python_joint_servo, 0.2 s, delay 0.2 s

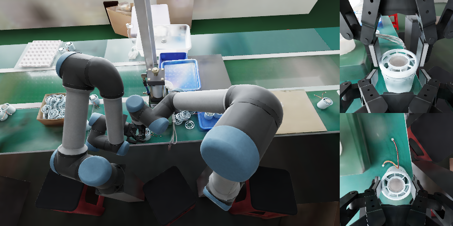R joints -133 -79 121 -132 -90 149, 226 124 74, 0 0 -100, -98 21 0, 52. L joints -201 -42 158 -225 -154 68, 228 129 31, -18 -89 -42, -98 20 0, 72. Camera -173 -4 945, 50 -2 -86, -6 -100 -2
right.servo_j([-2.329, -1.375, 2.118, -2.312, -1.569, 2.592])
right.gripper.move(0.052)
left.servo_j([-3.511, -0.738, 2.752, -3.924, -2.679, 1.196])
left.gripper.move(0.072)

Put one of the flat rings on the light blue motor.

right.servo_j([-2.332, -1.417, 2.101, -2.252, -1.569, 2.586])
right.gripper.move(0.068)
left.gripper.move(0.016)
